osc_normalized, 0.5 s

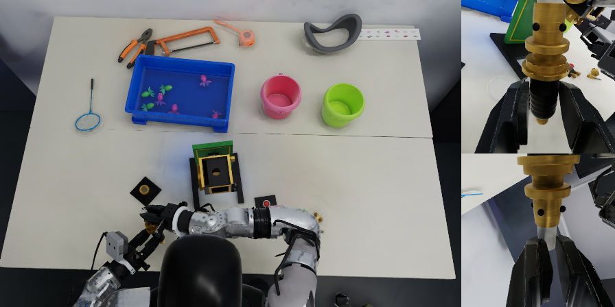R 206 157 192, 25 89 -37, -86 39 34, 14. L 168 146 122, 76 -62 -22, -48 -75 46, 25. Camera 24 -32 1079, 35 0 -94, 2 -100 1

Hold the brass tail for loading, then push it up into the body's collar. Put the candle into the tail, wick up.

[0.001, -0.003, 0.000, 0.000, 0.000, 0.000, 1.00, 0.000, 0.002, -0.001, 0.000, 0.000, 0.000, 1.00]
